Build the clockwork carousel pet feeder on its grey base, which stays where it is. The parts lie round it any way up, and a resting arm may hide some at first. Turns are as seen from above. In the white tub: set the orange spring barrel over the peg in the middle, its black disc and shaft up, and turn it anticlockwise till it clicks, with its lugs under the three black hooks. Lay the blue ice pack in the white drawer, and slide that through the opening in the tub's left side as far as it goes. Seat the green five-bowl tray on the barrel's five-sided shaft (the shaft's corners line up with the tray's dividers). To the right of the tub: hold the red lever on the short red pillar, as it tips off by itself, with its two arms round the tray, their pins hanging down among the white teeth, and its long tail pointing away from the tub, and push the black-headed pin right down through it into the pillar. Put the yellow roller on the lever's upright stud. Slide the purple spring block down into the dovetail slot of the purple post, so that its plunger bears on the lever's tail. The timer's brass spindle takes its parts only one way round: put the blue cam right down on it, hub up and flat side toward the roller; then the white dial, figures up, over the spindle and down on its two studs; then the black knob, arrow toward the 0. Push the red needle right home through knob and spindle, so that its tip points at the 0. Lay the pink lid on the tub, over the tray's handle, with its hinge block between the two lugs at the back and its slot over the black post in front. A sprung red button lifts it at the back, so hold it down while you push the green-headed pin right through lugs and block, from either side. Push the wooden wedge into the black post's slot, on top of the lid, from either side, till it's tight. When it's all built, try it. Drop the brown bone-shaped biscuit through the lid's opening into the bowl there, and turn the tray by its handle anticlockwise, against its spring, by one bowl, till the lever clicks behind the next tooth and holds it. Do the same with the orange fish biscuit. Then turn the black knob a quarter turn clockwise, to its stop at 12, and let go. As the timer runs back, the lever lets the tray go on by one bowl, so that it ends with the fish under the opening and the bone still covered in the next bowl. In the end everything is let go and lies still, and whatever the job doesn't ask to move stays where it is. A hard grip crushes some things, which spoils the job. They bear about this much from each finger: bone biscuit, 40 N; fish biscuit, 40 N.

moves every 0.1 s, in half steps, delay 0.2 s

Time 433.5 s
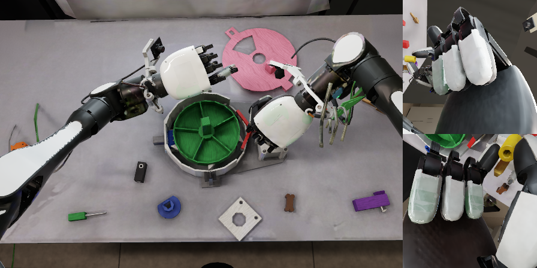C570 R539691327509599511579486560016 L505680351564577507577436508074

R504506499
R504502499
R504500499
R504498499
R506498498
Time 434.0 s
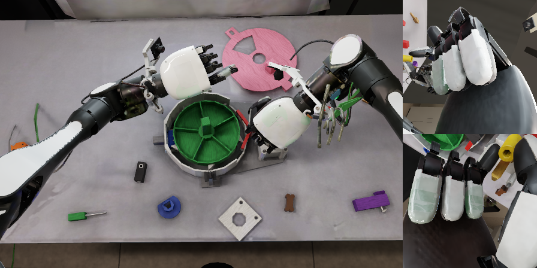C570 R539692327509599511579487559016 L505680351564577507577436508074

R506500498
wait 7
R500502500
R502504499500498500490
R502506499
R502508499499496498490
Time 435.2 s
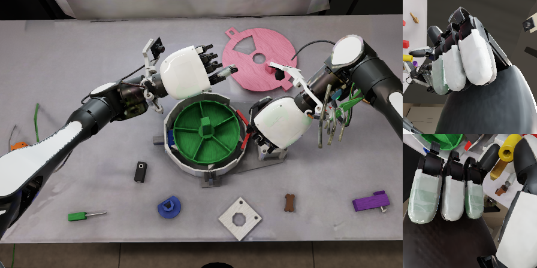C570 R540693327509599511579487560016 L505680351564577507577436508074

R502506499
hold
hold
hold
R500506500
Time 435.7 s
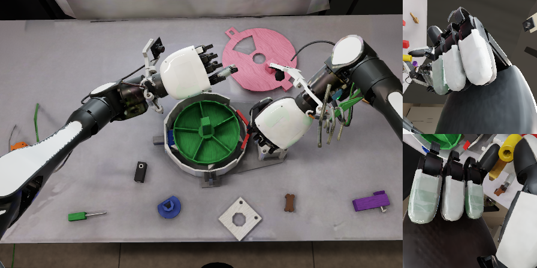C570 R540693327508599511579487560016 L505680351564577507577436508074

R498508501
R498510501502500499490
R498512501
R500512500
R500512500
R500506500
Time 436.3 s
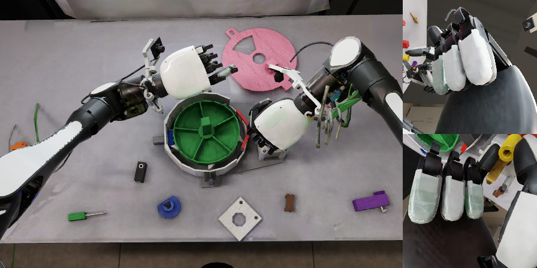C570 R540695327508599511578487561016 L505680351564577507577436508074

R498502501
hold
hold
R500504500500504500490
R502508499
R503510497500506500490
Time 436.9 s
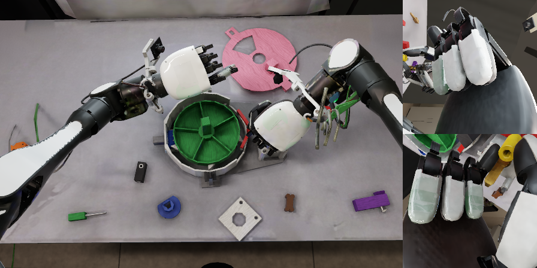C570 R540696327509599511578486561016 L505680351564577507577436508074

R502510496
R502504499
hold
hold
hold
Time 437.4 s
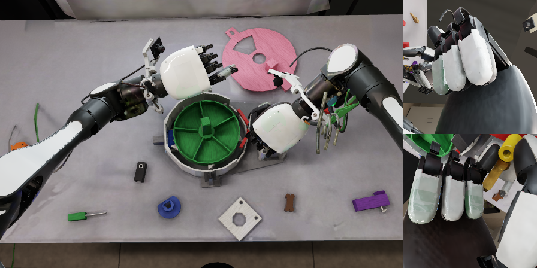C570 R540698326509599511580486559016 L505680351564577507577436508074

R501498502500502500514
R501498502500502500513
R500500500500502500509
R500500500500500500505
R500500500500500500505
hold
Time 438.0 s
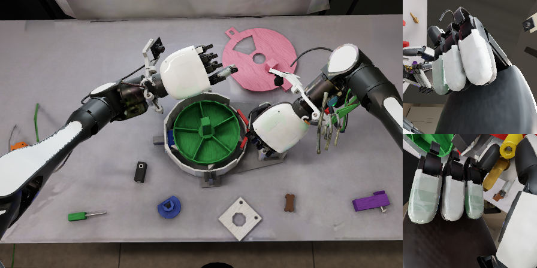C570 R540698326509599511580486558018 L505680351564577507577436508074

R496486498
R493474498
R493456503501502502500
R495446509504506502500
R501440533504514502512
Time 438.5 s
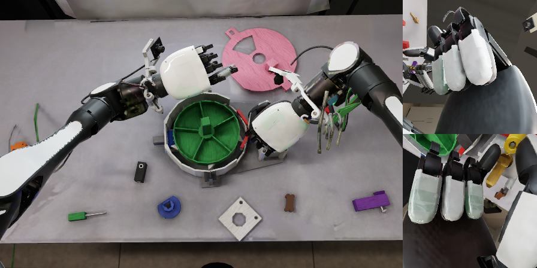C570 R539694326510599510581486557018 L505680351564577507577436508074

R506438552504522502512
R513440567507530502519
R518442570508536504517
R523458548507536505515
R528474526507536505511
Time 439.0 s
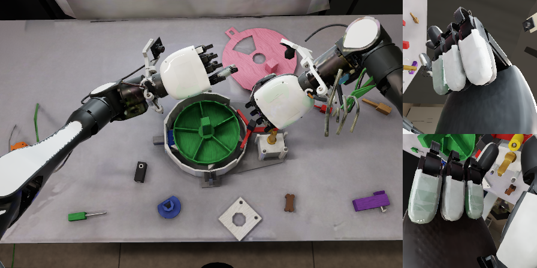C570 R541681335511599510590485542029 L505680351564577507577436508074

R537498488504536502509
R541512465506536501507
R545520448504536502506
R549520443504538502505
R550520441504540502500
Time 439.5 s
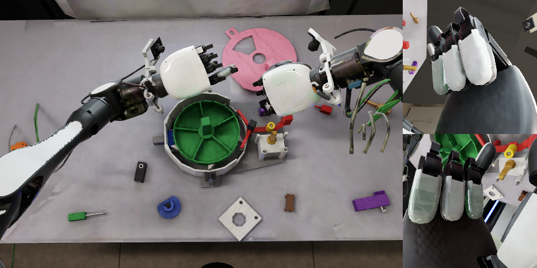C570 R548679336512599511599487509038 L505680351564577507577436508074

R548518441506540501500
R546518442504540502500
R545518444505540503500
R546520442504540502500
R548520441500540500500
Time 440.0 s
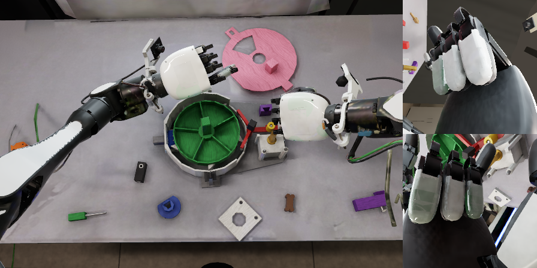C570 R557684324512598512597491477038 L505680351564577507577436508074

R543520445497536500500
R540520450497534500500
R534518452496530501500
R531518452494528499500
R525518454496526501500
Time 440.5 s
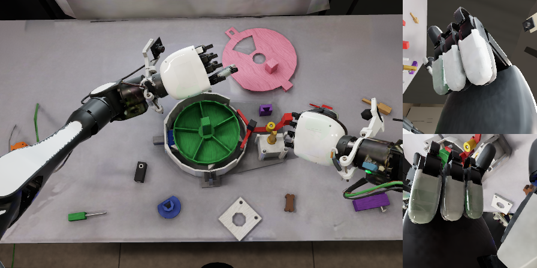C570 R566687313515598512587493451038 L505680351564577507577436508074

R522520454495526504500
R522522451495530507500
R524520450498532507500
R529524443499536506500
R532526441498540504500
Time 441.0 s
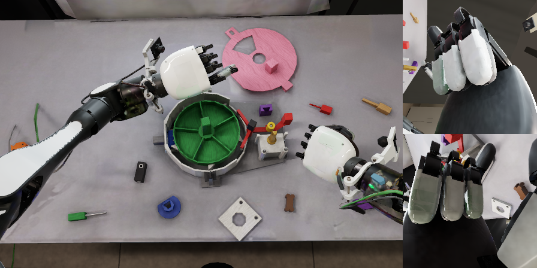C570 R573691304516598509573494432038 L505680351564577507577436508074

R535528438498542504500
R534528440501540504500
R534528440501540504500
R530526442501536504500
R519520459500524503500
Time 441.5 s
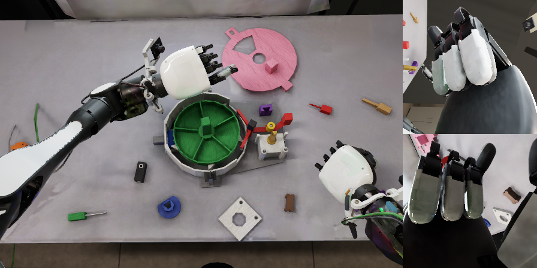C570 R582695293518598507549497413038 L505680351564577507577436508074

R515516467501518502500
R515514470501518502500
R515514470501518502500
R511512473498514501500
R506508482498510501500
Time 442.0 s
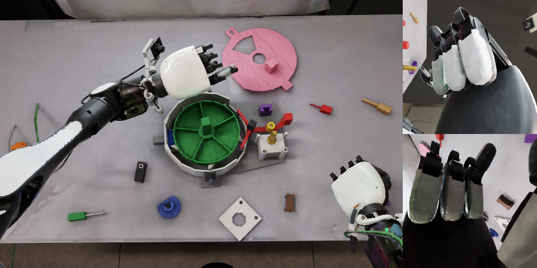C570 R588699285518598505531499405038 L505680351564577507577436508074

R506506485500508500500
R506506488501508502500
R506508485501510502500
R507508484500510500500
R506508482498508501500
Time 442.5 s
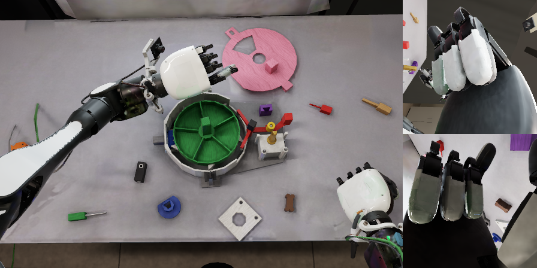C570 R590700282518598504523500403038 L505680351564577507577436508074

R503506487
R501504494
hold
hold
hold
